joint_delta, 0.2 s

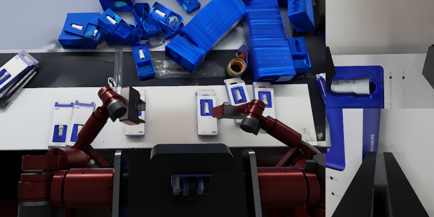R joints 123 -76 32 96 40 -80 -121, 334 -206 27, 11 35 -93, 3 -93 -35, 0. L joints -97 -98 134 -111 -17 103 39, 340 159 76, 0 -41 -91, -100 2 0, 78. Camera -16 48 1285, 29 1 -96, -1 -100 -1

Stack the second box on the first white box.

R486502512490517542475500 L498490509511507496493500
